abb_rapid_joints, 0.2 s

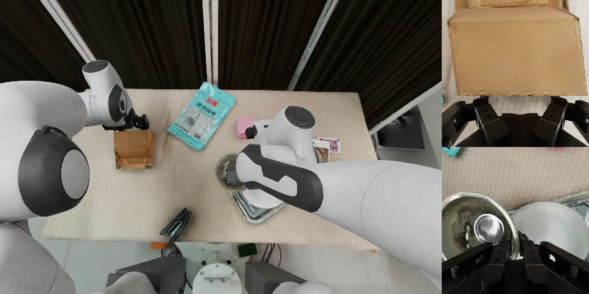R joints -56 8 70 -148 7 148 -55, 412 -111 104, -9 19 -98, 29 -94 -20, 8. L joints 8 33 2 -114 -2 137 139, 558 344 23, -16 -4 -99, -13 99 -2, 70. Camera 182 -13 877, 37 2 -93, 6 -100 1
T_ROB_R: MoveAbsJ [-56.0,8.3,69.5,-148.0,7.2,148.2,-54.8], vmax, fine, tool0;
T_ROB_R: g_MoveTo 8.2;
T_ROB_L: MoveAbsJ [7.8,32.6,1.9,-113.9,-2.4,137.1,139.1], vmax, fine, tool0;
T_ROB_L: g_MoveTo 69.8;

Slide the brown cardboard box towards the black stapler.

T_ROB_R: MoveAbsJ [-62.9,1.1,72.7,-150.8,16.6,148.7,-67.8], vmax, fine, tool0;
T_ROB_R: g_MoveTo 0.1;
T_ROB_L: MoveAbsJ [7.1,28.7,2.3,-121.2,-0.6,141.6,139.0], vmax, fine, tool0;
T_ROB_L: g_MoveTo 70.0;
